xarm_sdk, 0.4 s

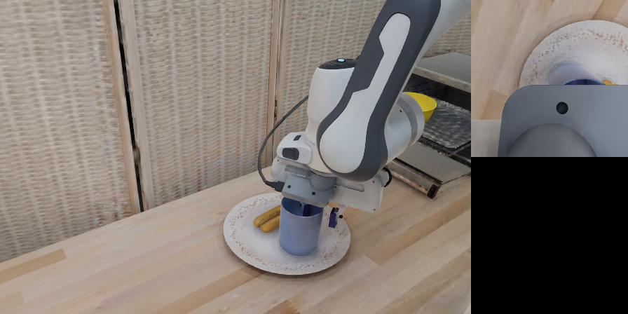R 331 48 87, 0 0 -100, 87 50 0, 40. Camera -91 517 566, 73 -47 -50, -54 -84 1
arm.set_servo_cartesian([331.3, 47.5, 87.3, 179.9, 0.2, 119.9])
arm.set_gripper_position(426)

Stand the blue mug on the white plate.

arm.set_servo_cartesian([329.7, 48.2, 122.6, 180.2, -0.3, 120.0])
arm.set_gripper_position(429)
